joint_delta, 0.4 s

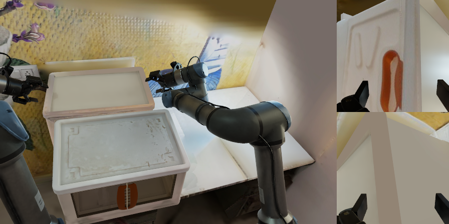R joints -72 -127 -76 -22 123 44, 795 -110 277, 39 70 -59, -3 -63 -77, 88. L joints -60 -111 -90 -64 37 6, 717 404 278, 44 -66 -60, 15 -61 78, 88. Camera -257 15 1043, 73 -17 -66, -12 -99 11

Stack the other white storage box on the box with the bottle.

R509497504503494507500 L490500494518501484500
